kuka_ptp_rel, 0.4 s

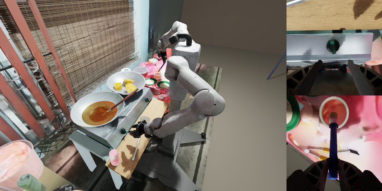R joints 40 -36 -106 -67 62 12 49, 290 -627 386, -13 -14 -98, 71 -71 0, 15. L joints -5 48 61 -114 131 13 6, 201 420 329, 82 -4 -58, 6 100 1, 56. Camera -119 907 1103, 33 -71 -62, -91 -42 0

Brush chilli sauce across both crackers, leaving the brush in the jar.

R: PTP_REL {A1 -5.43, A2 1.50, A3 3.83, A4 2.17, A5 1.19, A6 -1.04, A7 -1.77}
R: GRIP(0.0)
L: GRIP(55.6)
